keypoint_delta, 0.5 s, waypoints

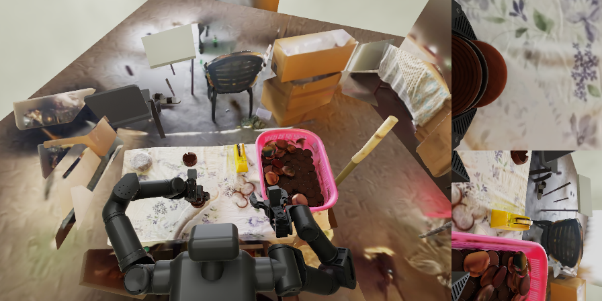R 173 1067 513, -14 57 81, 98 -2 19, 108. L -167 1336 585, -1 99 14, 100 0 4, 83. Camera 1348, -1 82 57, 100 1 0

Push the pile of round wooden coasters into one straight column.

L497502501532498463491500535
